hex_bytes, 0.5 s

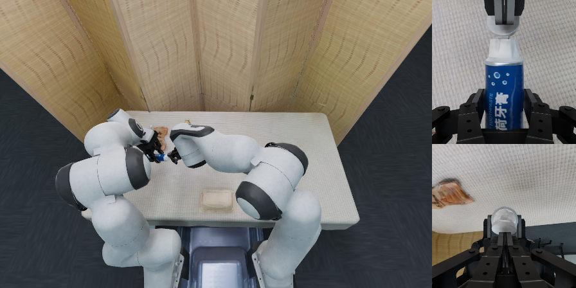R -244 939 572, -73 65 21, -27 0 -96, 1. L -318 995 593, 41 91 -12, -28 0 -96, 40. Camera 1147, -2 83 56, 100 2 0

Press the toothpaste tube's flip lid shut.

9327FD82E7FD807801FEF800800800800800800FFC
